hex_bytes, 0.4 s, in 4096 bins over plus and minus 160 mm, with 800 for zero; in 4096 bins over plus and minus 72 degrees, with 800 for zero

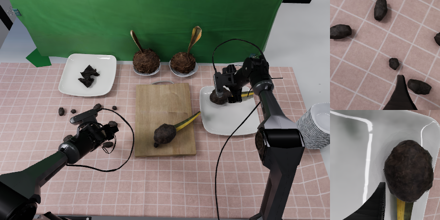R 257 762 535, -15 95 28, -13 -30 94, 90. L -225 787 338, -17 90 39, 90 -2 43, 47. Camera 863, 2 87 50, 100 -2 0

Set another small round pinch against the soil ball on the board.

80080080080080080015E8127BA8958248047B6853
